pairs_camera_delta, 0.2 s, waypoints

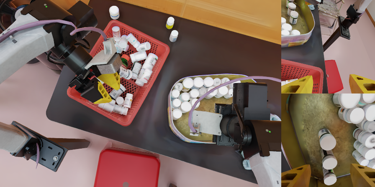R 221 80 638, -1 2 100, 7 -100 2, 47. L -73 -4 562, 66 68 32, -35 66 -67, 44. Camera 768, 1 -21 -98

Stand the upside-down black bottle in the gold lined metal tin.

R: position x=+0 y=-13 z=-24 rotation rx=+7.5 ry=+0.4 rz=+0.0 grip=-1 | L: position x=+0 y=+0 z=+0 grip=+1
